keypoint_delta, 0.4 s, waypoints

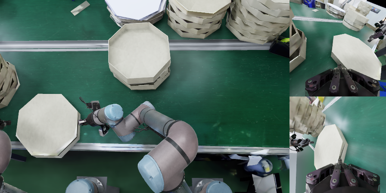R -369 1252 350, -69 72 1, 70 66 29, 0. L -781 1258 359, 61 73 31, 70 -32 -63, 0. Camera 1334, -2 93 38, 100 2 0

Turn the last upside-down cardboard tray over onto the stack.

R496508500497497499503503501 L502506501503499495497501501
